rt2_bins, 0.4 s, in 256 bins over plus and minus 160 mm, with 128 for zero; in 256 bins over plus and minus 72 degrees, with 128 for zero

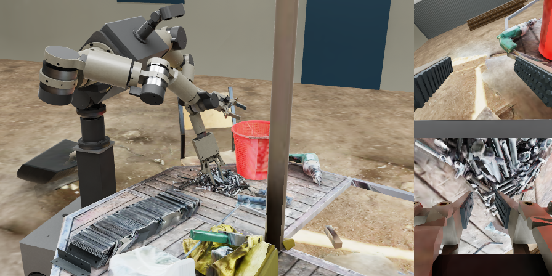R 417 -58 61, 32 6 -95, 72 64 28, 30. L 370 464 172, 94 3 -34, -9 -94 -32, 76. Camera 966 -1674 852, -32 88 -34, 94 34 0

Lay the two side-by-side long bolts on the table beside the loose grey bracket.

0 67 131 129 132 149 80 152 128 128 128 128 128 128 0
